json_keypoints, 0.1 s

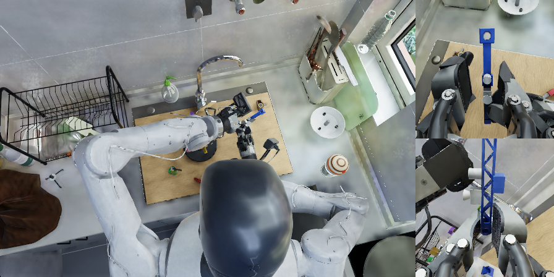R 451 -63 204, 95 23 20, 29 -49 -82, 12. L 469 -88 261, 42 -80 -43, -89 -44 -6, 25. Camera 50 48 1243, 32 1 -95, 1 -100 -1
{"right": {"points": [336.4, -91.0, 179.7, 445.9, -55.4, 217.1, 455.3, -71.3, 190.7]}, "left": {"points": [418.4, 7.6, 313.0, 448.9, -97.9, 259.7, 489.4, -77.7, 262.2]}}

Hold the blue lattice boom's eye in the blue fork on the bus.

{"right": {"points": [336.4, -91.0, 179.4, 447.7, -58.4, 211.9, 453.6, -68.3, 195.6]}, "left": {"points": [424.5, -6.8, 305.3, 455.2, -111.9, 251.5, 494.6, -92.5, 254.0]}}
